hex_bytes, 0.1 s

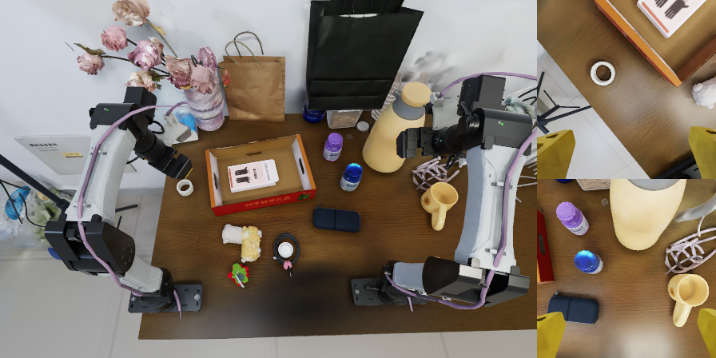R 355 592 417, 0 87 49, 100 -1 2, 94. L -274 678 430, 14 97 18, 84 -2 -54, 82. Camera 919, -2 87 49, 100 2 0

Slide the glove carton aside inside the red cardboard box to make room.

80080080080080080000089083B8B07C978195032A
